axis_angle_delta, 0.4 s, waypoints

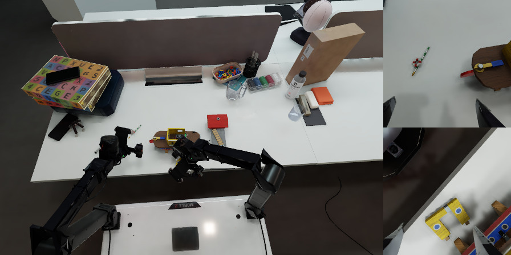R 207 -16 69, 9 29 -95, 71 65 27, 77. L 306 214 140, 72 -23 -66, -30 -95 -1, 87. Camera -124 -36 981, 50 -3 -87, -7 -100 -1

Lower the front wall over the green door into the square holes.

right position: 0.9 1.0 -1.4; rotation: -0.65 -0.40 0.64 36.0; gripper: 8.0
left rotation: -0.43 0.90 0.09 0.1; gripper: 8.7
